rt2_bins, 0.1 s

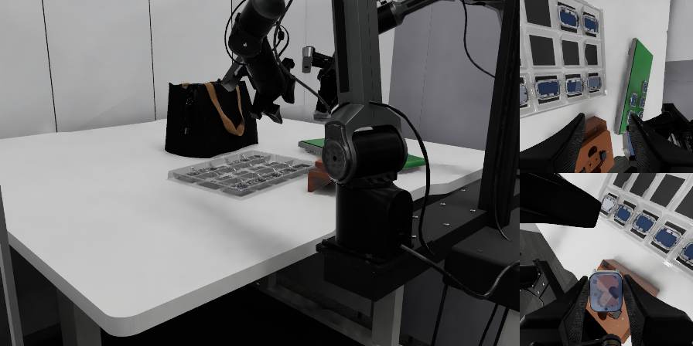R 319 8 158, -9 64 -77, 57 -60 -56, 36. L 367 79 164, 26 -68 -69, 2 -71 71, 46. Camera -343 810 302, 70 -66 -27, -68 -73 0

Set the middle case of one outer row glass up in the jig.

0 120 129 127 122 112 154 175 128 128 128 128 129 128 136
